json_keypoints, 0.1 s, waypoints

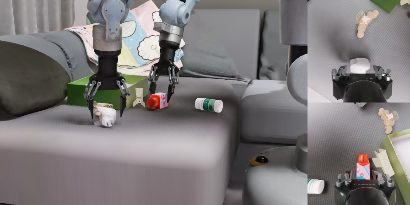R 463 -22 29, 8 33 -94, 97 -26 -1, 60. L 538 258 30, 10 -13 -99, -82 -57 0, 78. Camera 105 1296 297, 27 -94 -20, -96 -28 0
{"right": {"points": [453.4, -61.9, 141.4, 424.5, -11.6, 29.0, 501.5, -32.2, 28.3]}, "left": {"points": [526.2, 274.4, 148.1, 497.5, 230.4, 29.6, 577.7, 286.6, 29.8]}}

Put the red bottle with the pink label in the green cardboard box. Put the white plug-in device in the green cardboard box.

{"right": {"points": [455.3, -59.3, 135.5, 456.0, -16.6, 22.9, 475.3, -21.8, 22.8]}, "left": {"points": [527.7, 273.6, 143.1, 525.3, 247.3, 24.7, 554.2, 267.7, 24.9]}}
